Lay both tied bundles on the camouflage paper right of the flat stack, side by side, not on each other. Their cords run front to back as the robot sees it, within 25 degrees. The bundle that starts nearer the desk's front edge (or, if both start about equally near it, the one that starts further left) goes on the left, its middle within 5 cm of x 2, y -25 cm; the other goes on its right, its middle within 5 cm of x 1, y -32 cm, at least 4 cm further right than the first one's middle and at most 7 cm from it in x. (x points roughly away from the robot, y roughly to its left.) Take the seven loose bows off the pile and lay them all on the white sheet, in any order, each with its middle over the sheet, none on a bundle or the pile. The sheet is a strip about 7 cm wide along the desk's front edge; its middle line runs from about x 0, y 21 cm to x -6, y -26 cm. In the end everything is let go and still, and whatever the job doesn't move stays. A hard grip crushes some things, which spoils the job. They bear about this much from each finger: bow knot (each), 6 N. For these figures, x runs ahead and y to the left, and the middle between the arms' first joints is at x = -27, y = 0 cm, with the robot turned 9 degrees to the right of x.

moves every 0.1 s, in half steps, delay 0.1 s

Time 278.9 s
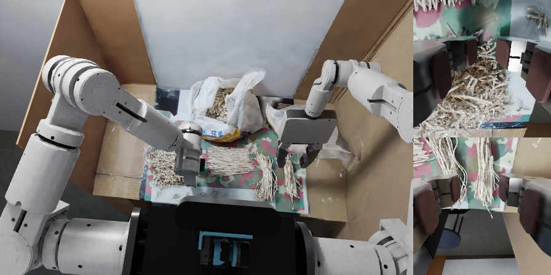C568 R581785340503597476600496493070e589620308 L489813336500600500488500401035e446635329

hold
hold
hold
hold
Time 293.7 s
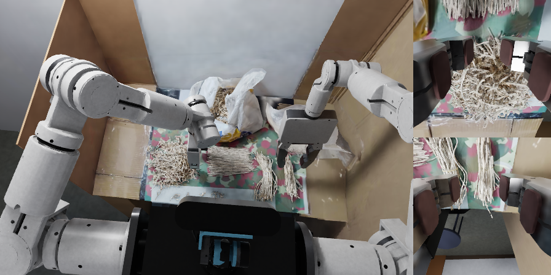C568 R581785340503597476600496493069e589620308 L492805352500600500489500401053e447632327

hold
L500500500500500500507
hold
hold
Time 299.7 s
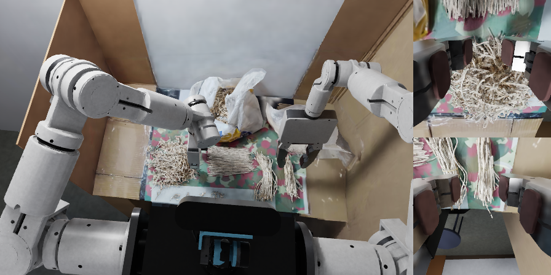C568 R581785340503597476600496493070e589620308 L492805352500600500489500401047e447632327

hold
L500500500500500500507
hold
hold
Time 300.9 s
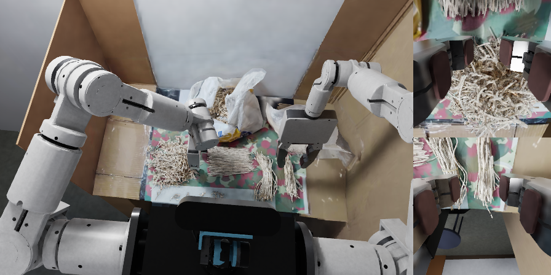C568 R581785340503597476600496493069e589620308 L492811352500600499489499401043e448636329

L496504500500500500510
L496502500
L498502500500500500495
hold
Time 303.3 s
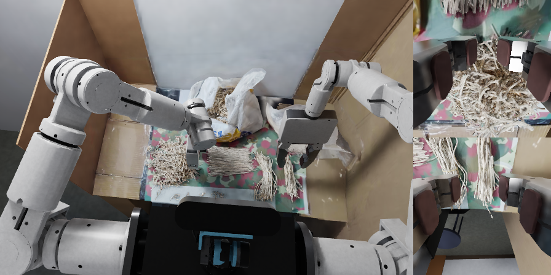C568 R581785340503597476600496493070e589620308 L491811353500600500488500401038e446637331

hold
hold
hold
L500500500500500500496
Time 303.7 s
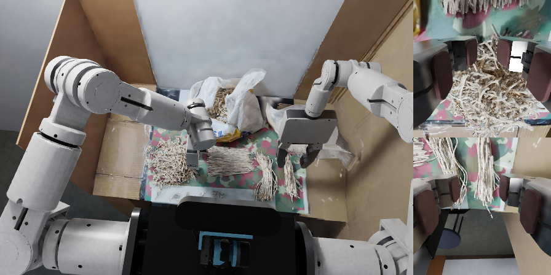C568 R581785340503597476600496493069e589620308 L491811353500600500488500401038e446637331

hold
L500500500500498500509
hold
L500500500500500500508
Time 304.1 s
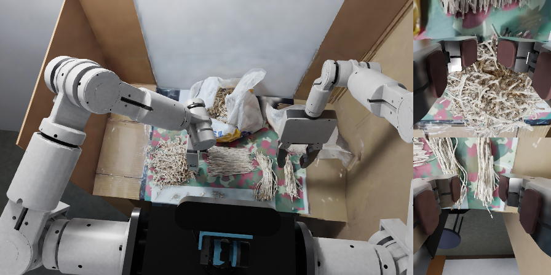C568 R581785340503597476600496493070e589620308 L491811353500600500489500401034e446637331

hold
hold
L500500500500500500505
hold
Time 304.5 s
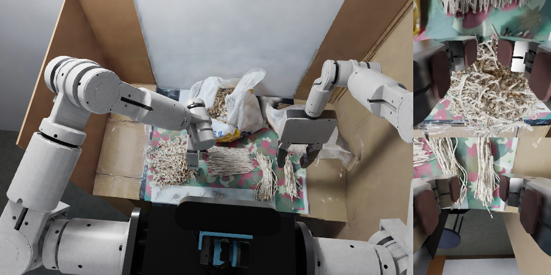C568 R581785340503597476600496493070e589620308 L491811353500600500489500401032e446637331

L500500500500500500505
hold
hold
hold
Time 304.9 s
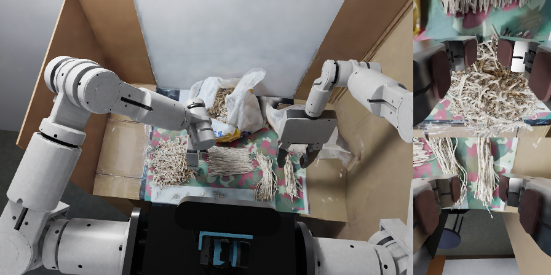C568 R581785340503597476600496493070e589620308 L491811353500600500489500401033e446637331

hold
hold
hold
hold
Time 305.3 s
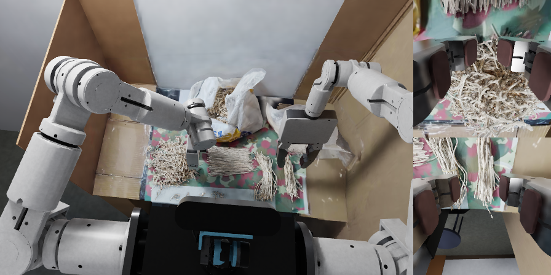C568 R581785340503597476600496493070e589620308 L491811353500600500489500401033e446637331

hold
hold
hold
hold
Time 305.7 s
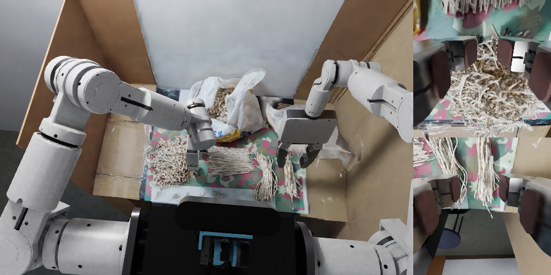C568 R581785340503597476600496493070e589620308 L491811353500600500489500401033e446637331

hold
hold
hold
hold
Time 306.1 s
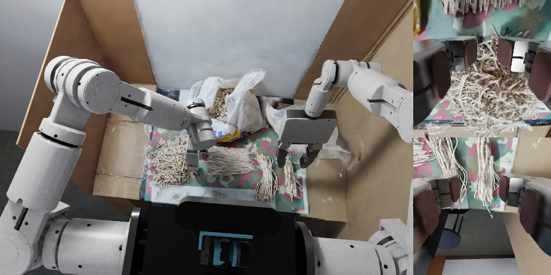C568 R581785340503597476600496493070e589620308 L491811353500600500489500401033e446637331

hold
hold
hold
hold
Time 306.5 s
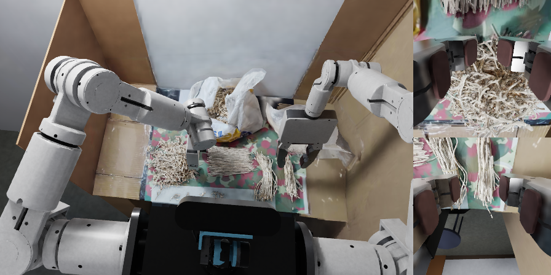C568 R581785340503597476600496493069e589620308 L491811353500600500489500401033e446637331

hold
hold
hold
hold
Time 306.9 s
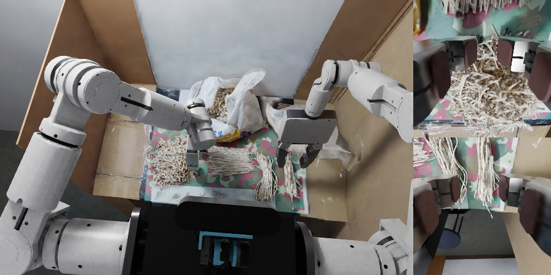C568 R581785340503597476600496493070e589620308 L491811353500600500489500401033e446637331

hold
hold
hold
hold
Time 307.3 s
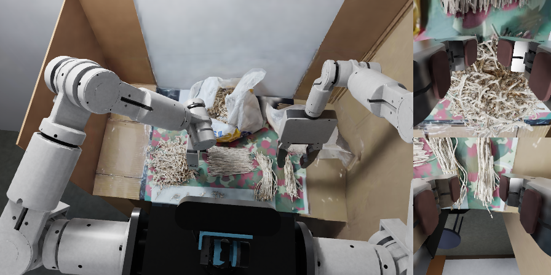C568 R581785340503597476600496493069e589620308 L491811353500600500489500401033e446637331

hold
hold
hold
hold
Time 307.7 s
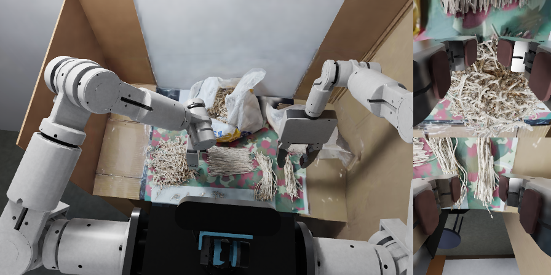C568 R581785340503597476600496493070e589620308 L491811353500600500489500401033e446637331

hold
hold
hold
hold
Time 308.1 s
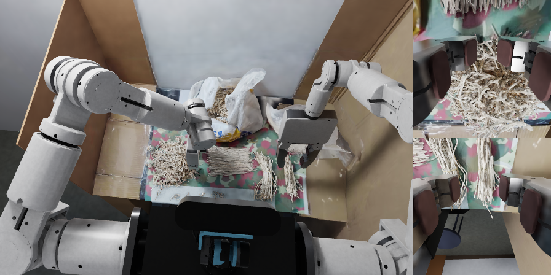C568 R581785340503597476600496493070e589620308 L491811353500600500489500401033e446637331

hold
hold
hold
hold
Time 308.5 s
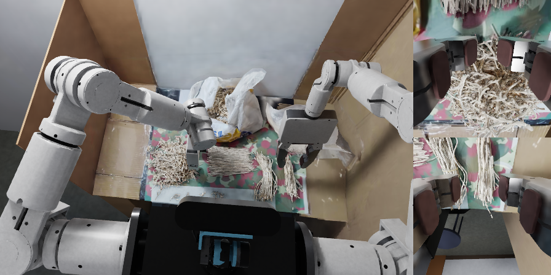C568 R581785340503597476600496493070e589620308 L491811353500600500489500401033e446637331

hold
hold
hold
hold
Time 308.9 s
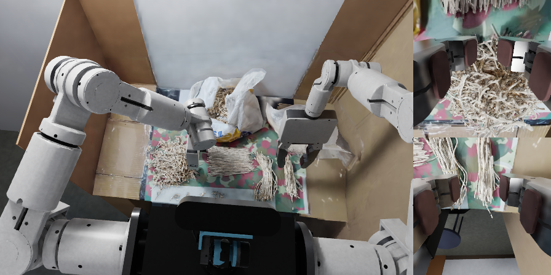C568 R581785340503597476600496493069e589620308 L491811353500600500489500401033e446637331

hold
hold
hold
hold
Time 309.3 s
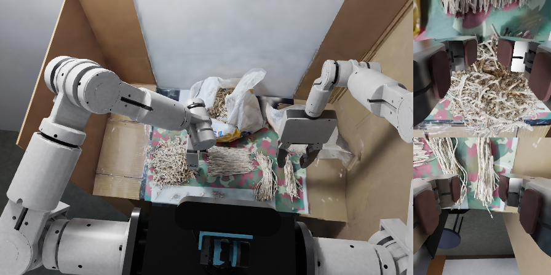C568 R581785340503597476600496493070e589620308 L491811353500600500489500401033e446637331

hold
hold
hold
hold
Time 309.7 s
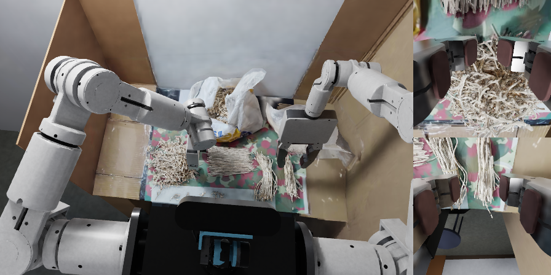C568 R581785340503597476600496493069e589620308 L491811353500600500489500401033e446637331

hold
hold
hold
hold
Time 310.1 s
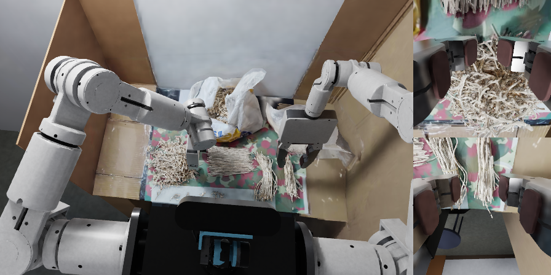C568 R581785340503597476600496493070e589620308 L491811353500600500489500401033e446637331

hold
hold
hold
hold
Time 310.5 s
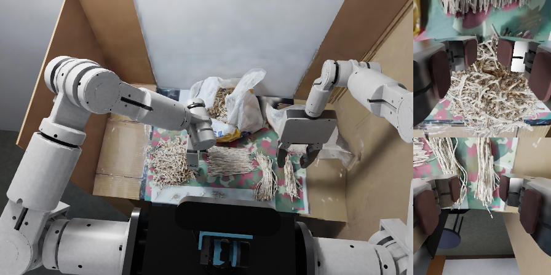C568 R581785340503597476600496493069e589620308 L491811353500600500489500401033e446637331

hold
hold
hold
hold
hold
